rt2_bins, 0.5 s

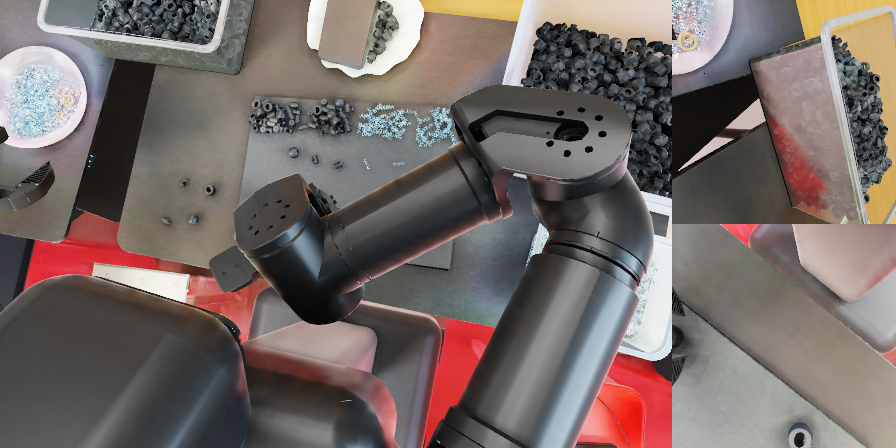R 211 -14 34, -1 -1 -100, 77 64 -1, 25. L 267 438 127, 76 -32 -57, -39 -92 -1, 94. Camera 181 -170 850, 7 18 -98, 19 -97 -16

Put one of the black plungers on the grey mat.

0 176 129 137 127 129 114 185 128 128 128 128 128 128 0
